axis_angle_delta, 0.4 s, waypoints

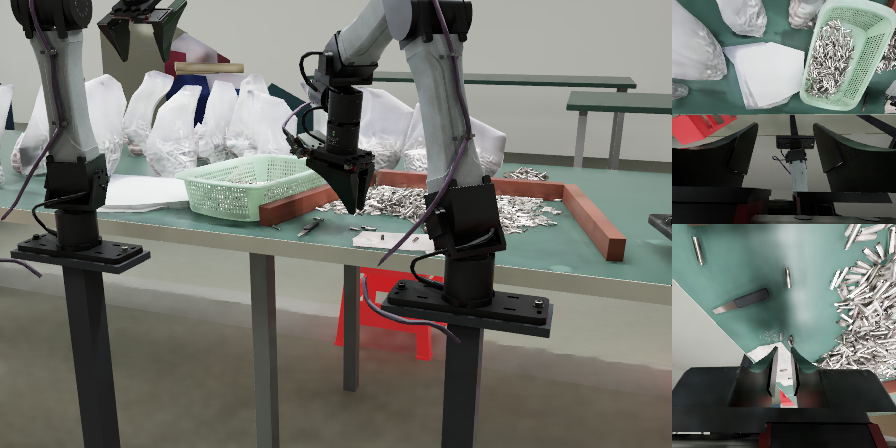R 266 -63 48, 9 12 -99, 95 -29 5, 20. L 277 357 300, 47 1 -88, -1 -100 -1, 87. Camera -800 -424 340, 90 33 -28, 35 -94 0

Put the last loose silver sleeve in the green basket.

right position: -0.7 0.4 -3.9; rotation: -0.53 0.67 0.52 5.7; gripper: 2.0
left position: 0.0 0.0 0.0
